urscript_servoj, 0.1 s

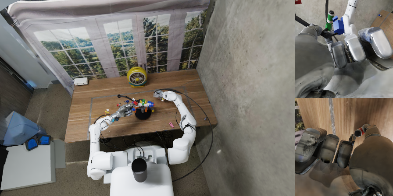R joints -7 -34 -49 -60 -86 39 7, 706 -205 40, 36 -34 -87, -69 -72 -1, 26, tips -36 -148 238, -35 -181 238, -11 -149 138, 8 -150 135, 27 -154 126. L joints 64 19 -12 -126 -70 61 -15, 450 39 360, -7 -82 56, 47 -53 -71, 6, tips -48 159 228, -48 174 229, -27 152 133, -6 155 129, 17 164 122. Camera -182 -35 1406, 55 -3 -84, -7 -100 -1
servoj([-0.1176, -0.5889, -0.8569, -1.0395, -1.5072, 0.6748, 0.1223]) # right
rq_move(186) # right
set_thumb([-0.036, -0.148, 0.238]) # right
set_index([-0.035, -0.181, 0.238]) # right
set_middle([-0.011, -0.149, 0.138]) # right
set_ring([0.008, -0.150, 0.135]) # right
set_little([0.027, -0.154, 0.126]) # right
servoj([1.1095, 0.3361, -0.2043, -2.2010, -1.2238, 1.0569, -0.2678]) # left
rq_move(239) # left
set_thumb([-0.048, 0.159, 0.228]) # left
set_index([-0.048, 0.174, 0.229]) # left
set_middle([-0.027, 0.152, 0.133]) # left
set_ring([-0.006, 0.155, 0.129]) # left
set_little([0.017, 0.164, 0.122]) # left

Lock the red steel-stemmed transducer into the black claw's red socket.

servoj([-0.1137, -0.5802, -0.8661, -1.0147, -1.5186, 0.6689, 0.1033]) # right
rq_move(197) # right
rq_move(255) # left
